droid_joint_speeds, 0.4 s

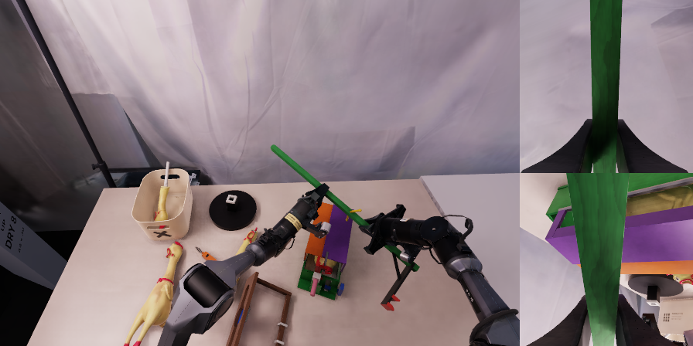R joints -9 82 -58 40 44 101, 362 -254 229, 59 35 -73, -67 71 -20, 16. L joints -43 130 -88 10 -46 97, 465 -143 273, 67 -72 19, 34 7 -94, 16. Camera -63 51 894, 70 -1 -71, -3 -100 -2

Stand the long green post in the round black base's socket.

[0.00, 0.00, 0.00, 0.00, 0.00, 0.00, 0.55, 0.01, -0.01, 0.01, 0.02, 0.01, -0.01, 1.00]
